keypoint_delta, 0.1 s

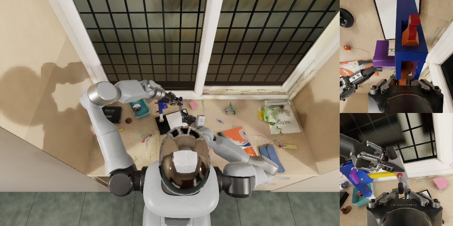R 64 1088 638, -34 50 80, 92 34 18, 12. L 57 1074 706, 69 71 14, -20 0 98, 25. Camera 1309, -2 86 50, 100 2 0

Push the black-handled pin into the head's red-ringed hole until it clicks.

R491504494515503504492495499 L500500500505500475495500525
